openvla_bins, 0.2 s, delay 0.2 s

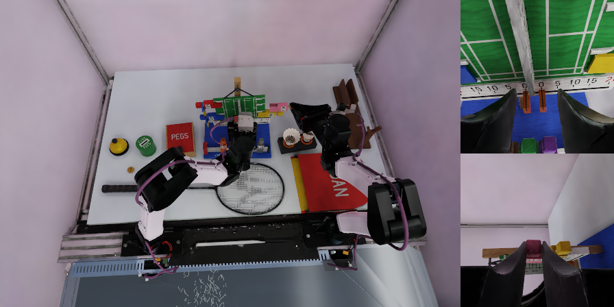R 217 -157 938, -32 -78 53, 13 52 84, 16. L 43 -106 995, 5 -85 52, 100 3 -6, 44. Camera 978, -2 -47 -88

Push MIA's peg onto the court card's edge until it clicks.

129 129 129 127 128 128 0 128 128 128 128 127 129 128
